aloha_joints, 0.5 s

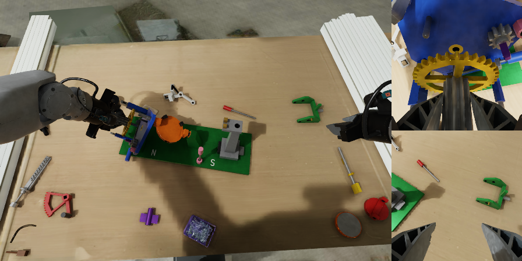R joints -84 53 55 -122 113 12 20, 371 -360 235, 54 19 -82, 34 -94 0, 50. L joints -40 -48 74 -92 -34 -20 -26, 483 233 115, 27 -37 -89, -79 44 -43, 28. Camera 101 15 757, 46 -2 -89, -5 -100 0
[-0.694, -0.841, 1.286, -1.604, -0.589, -0.341, -0.461, 0.34, -1.469, 0.918, 0.961, -2.121, 1.979, 0.214, 0.340, 0.60]

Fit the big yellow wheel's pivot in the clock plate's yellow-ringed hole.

[-0.660, -0.885, 1.263, -1.581, -0.660, -0.305, -0.510, 0.00, -1.469, 0.918, 0.961, -2.121, 1.979, 0.214, 0.340, 0.60]
